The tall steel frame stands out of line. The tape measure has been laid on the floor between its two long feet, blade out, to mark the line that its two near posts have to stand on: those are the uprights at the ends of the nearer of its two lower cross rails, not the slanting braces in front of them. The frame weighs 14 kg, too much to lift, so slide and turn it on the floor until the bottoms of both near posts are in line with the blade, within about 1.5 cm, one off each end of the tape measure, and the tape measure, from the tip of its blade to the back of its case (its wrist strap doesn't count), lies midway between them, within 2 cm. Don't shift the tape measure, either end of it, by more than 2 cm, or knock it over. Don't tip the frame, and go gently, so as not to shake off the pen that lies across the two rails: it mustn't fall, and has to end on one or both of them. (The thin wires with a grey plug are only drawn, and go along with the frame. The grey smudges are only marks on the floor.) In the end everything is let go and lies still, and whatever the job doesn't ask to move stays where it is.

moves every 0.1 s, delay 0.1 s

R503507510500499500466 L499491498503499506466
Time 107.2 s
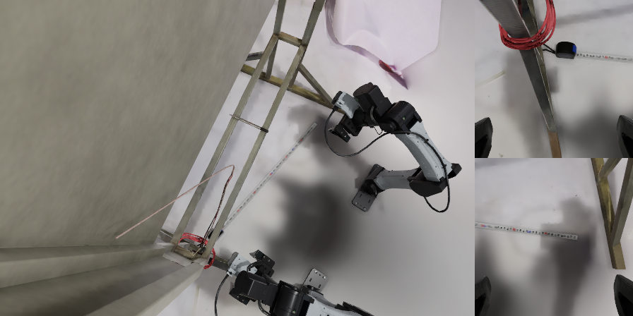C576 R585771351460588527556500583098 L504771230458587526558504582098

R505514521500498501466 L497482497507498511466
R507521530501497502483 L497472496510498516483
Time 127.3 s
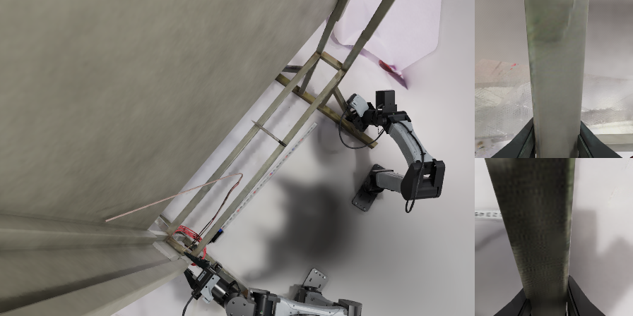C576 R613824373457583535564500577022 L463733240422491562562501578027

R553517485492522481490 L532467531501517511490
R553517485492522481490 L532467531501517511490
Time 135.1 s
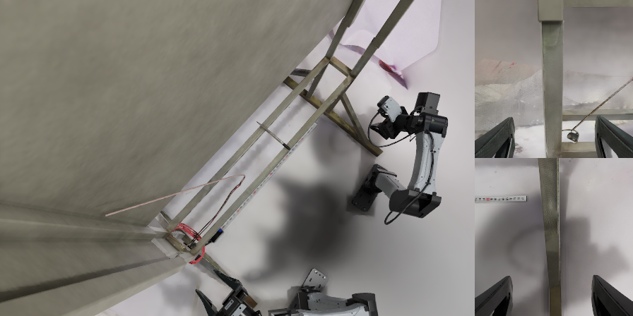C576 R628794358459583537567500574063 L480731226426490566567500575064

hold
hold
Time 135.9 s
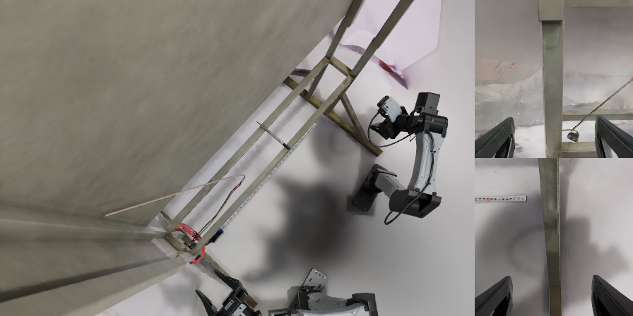C576 R628794358459583537567500574063 L480731226426490566566500575064

done
